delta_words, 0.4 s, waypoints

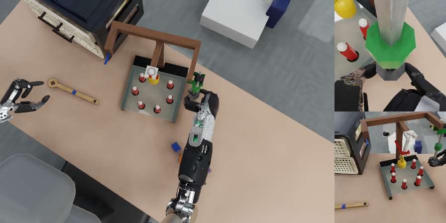R 106 1033 301, -33 77 55, 86 0 51, 41, tips 23 15 162, 9 66 151, -2 34 79, -16 33 80, -26 24 71. L -387 961 292, 95 1 30, -22 -65 73, 42, tips -23 14 163, -11 66 149, 2 34 81, 17 32 80, 27 23 72. Camera 1097, 1 97 23, 100 -1 0

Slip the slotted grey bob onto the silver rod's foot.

R down 1 tipaway 0 open 18t500494501i500506500 L right 0 tipaway 0 open 5t500500500i500499500
